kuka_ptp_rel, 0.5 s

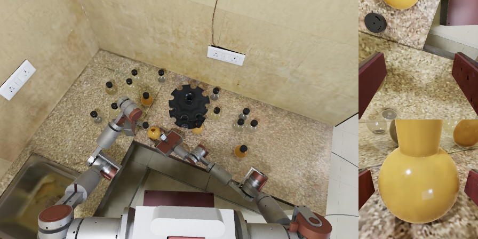R joints 134 -96 -152 -52 39 11 -4, 538 163 52, 60 74 -30, 77 -63 -1, 83. L joints -127 -91 126 -95 -24 124 48, 524 279 160, 0 0 -100, -100 4 0, 60. Camera 39 29 1300, 44 0 -90, 3 -100 2

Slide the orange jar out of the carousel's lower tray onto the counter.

R: PTP_REL {A1 -3.81, A2 3.41, A3 4.34, A4 -8.77, A5 -2.60, A6 4.99, A7 -0.95}
R: GRIP(84.0)
